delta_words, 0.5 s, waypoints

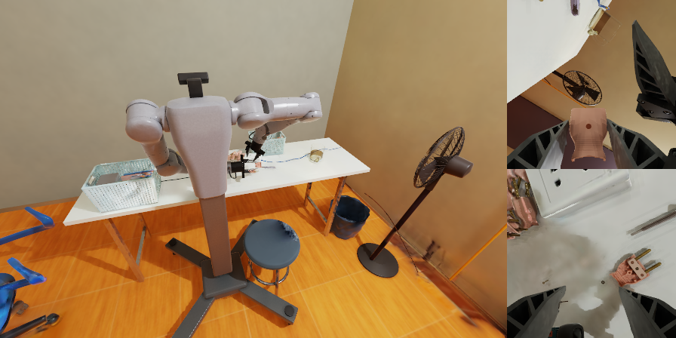R -16 687 1137, -31 94 14, 81 34 -48, 46. L 22 682 1044, 99 -1 12, -7 -82 57, 33. Camera 783, 0 56 83, 100 0 0

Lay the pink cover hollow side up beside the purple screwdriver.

R right 85 up 28 near 28 tipaway 5 cw 10 tipleft 13 open 1 L right 0 close 7
